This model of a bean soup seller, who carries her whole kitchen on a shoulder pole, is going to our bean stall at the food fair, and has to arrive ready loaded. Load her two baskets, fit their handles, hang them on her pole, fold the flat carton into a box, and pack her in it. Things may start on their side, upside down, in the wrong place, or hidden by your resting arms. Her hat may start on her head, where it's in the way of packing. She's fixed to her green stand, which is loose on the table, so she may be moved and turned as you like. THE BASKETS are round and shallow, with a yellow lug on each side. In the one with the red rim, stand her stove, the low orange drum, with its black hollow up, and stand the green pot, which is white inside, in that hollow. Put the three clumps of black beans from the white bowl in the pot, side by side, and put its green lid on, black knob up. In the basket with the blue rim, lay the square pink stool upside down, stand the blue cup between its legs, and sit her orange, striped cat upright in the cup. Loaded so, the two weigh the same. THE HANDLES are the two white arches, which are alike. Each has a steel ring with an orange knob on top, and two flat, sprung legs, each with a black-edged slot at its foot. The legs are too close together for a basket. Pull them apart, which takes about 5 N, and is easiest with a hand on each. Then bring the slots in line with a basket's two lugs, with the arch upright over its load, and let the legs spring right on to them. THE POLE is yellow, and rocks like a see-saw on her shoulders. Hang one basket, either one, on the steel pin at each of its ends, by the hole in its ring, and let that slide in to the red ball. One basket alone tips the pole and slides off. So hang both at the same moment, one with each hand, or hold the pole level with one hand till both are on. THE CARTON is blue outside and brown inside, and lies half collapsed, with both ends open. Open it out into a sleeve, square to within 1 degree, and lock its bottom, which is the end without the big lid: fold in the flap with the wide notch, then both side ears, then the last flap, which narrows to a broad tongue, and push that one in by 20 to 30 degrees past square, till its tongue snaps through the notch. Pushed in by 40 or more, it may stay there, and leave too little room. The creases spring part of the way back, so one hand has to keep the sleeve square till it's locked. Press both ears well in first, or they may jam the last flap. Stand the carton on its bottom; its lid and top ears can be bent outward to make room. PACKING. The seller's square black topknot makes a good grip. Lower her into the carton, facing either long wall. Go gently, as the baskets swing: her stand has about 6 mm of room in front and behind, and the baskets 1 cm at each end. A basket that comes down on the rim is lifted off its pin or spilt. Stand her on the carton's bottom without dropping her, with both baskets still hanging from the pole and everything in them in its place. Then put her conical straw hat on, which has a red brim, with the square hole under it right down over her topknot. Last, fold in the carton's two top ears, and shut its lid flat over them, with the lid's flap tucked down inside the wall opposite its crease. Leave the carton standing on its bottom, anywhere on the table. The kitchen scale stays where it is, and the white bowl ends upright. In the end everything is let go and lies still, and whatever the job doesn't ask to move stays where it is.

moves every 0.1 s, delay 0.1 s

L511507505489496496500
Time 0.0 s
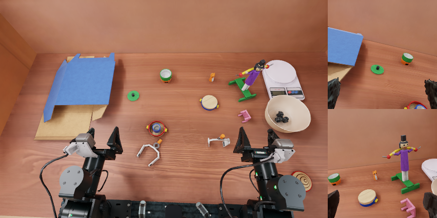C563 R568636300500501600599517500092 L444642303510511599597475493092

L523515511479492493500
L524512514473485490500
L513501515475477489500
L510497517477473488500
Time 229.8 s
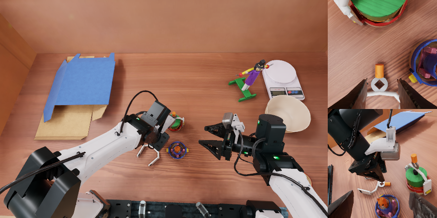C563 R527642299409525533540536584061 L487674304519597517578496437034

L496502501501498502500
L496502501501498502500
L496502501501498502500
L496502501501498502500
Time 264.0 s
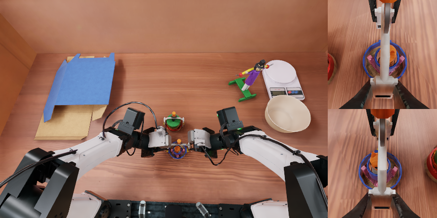C563 R518673297425566500501501600022 L495674297573568499498500400022

R501505499499501497490 L497505499
R501504499499501497490 L497505499
R501505499499501497490 L497505499
R501504499499501497490 L497505499
R501504499499501497490 L497505499
R501505499499501497490 L497505500
R501504499499501497490 L498504500
R501505499499501497490 L498504500
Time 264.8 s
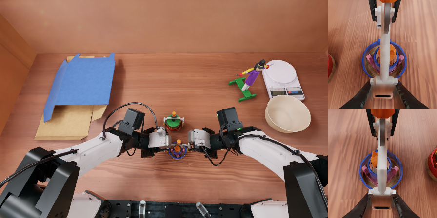C563 R518673296425566500501501600022 L495675297573568499498500400022

R501505499499501497490 L498504500
R501504499499501497490 L498504500
R501504499499501497490 L498504500
R501504500499501497490 L498504500
R501504499499501497490 L498504500
R501504500499501497490 L498503500
R501504500499501497490 L498502500
R501504500499501497490 L498502500
R501504500499501497490 L498502500
R501504500500501497490 L498502501
R502503500500501497490 L499501501
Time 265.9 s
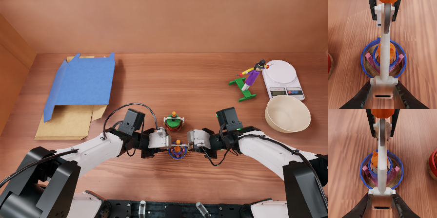C563 R518673296425566500501502600022 L495675296573569498498499400022

R502503501
R502503501
R502503501
R502503501
R501505500 L499503501
R500508500500501499490 L499506501500500499490
R500511499499501500490 L499509500
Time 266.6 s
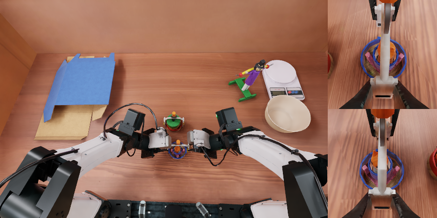C563 R518674296425567500501501600022 L494676296572569499499500400022

R500511498499500502490 L499509499499501497490
R499507498 L500505498499501497490
R499505497 L501504497499501497490
R498505497 L501504498499501497490
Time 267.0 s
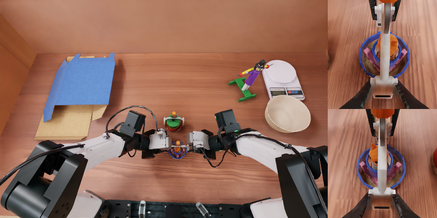C563 R518677296425567500501501600022 L494679296572569499498500400022

R498504497 L501503498499501497490
R499502498 L501500498499501497490
R499500498 L501498498499501497490
R499499498 L501497498499501497490
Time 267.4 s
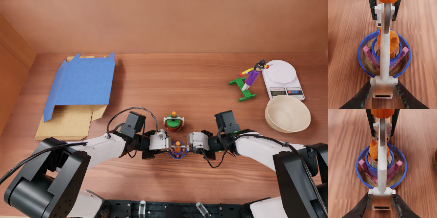C563 R518679296425566500501501600022 L494681296572569499498500400022

R499499498 L501497498499501497490
R499499498 L501497498499501497490
R498499498 L501497498499501497490
R498499498 L501497498499501497490
R499499498 L501497499499501497490
L501498499
R499499499 L501498499
R498498499
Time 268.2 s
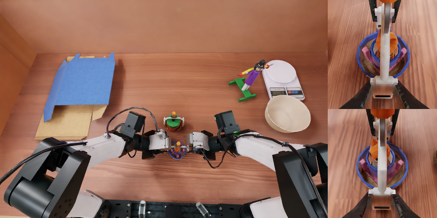C563 R518679296425566500502502600022 L495680296573568498498499400022

R498498499
R499498499
R499498500
R498498500
R498498499
R498498499
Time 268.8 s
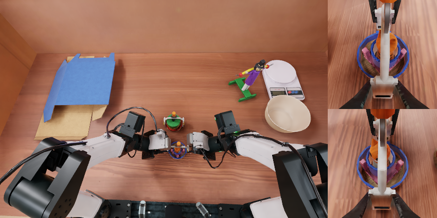C563 R518679296425566500502502600022 L495680296574567498498499400022

R499498500
R499498500
R499498500
R498498500
R498498499
R498498500
R499498500
R499498500
R499498500
R498498500
R498498500
R498498500
R499498500
R499498500
R498498500500500501529 L500500500501500500528
R498498500500500501529 L500500500501500500528
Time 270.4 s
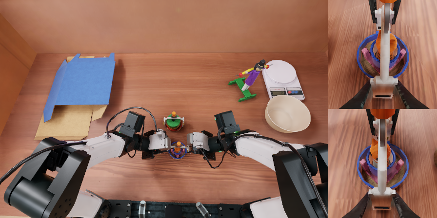C563 R518679296425566500502503600027 L495680296574567497498498400026

R498498500500500501517 L500501501501500500518
R498497500 L500500502
R498497500 L500500503
R498497499 L500499504
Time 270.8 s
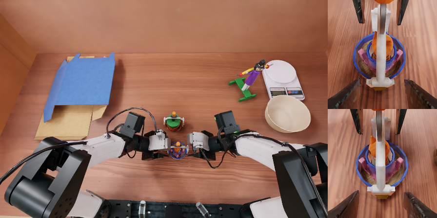C563 R518679296426567500502503600049 L495680295575566496497497400049

R498497499 L499500504
R498497499 L499500504
R498497499 L499500504
R498497500 L499500504
R498497499 L499500504
R498497499 L499500504
R498497499 L499500504
R498497499 L499500503
R498497499 L499500503
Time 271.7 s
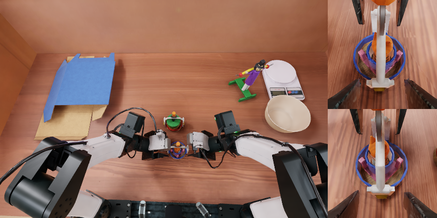C563 R518679296426567500502502600049 L495680295575566496497498400049

R498497499 L499500503
R498497499 L499500503
R498497499 L499500503
R499498499 L499500503
L499500503
L499500502
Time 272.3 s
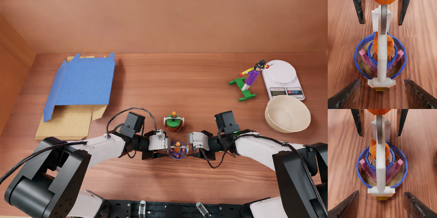C563 R518679296425566500502503600049 L495680295575566497497498400049

L500500502
hold
hold
hold
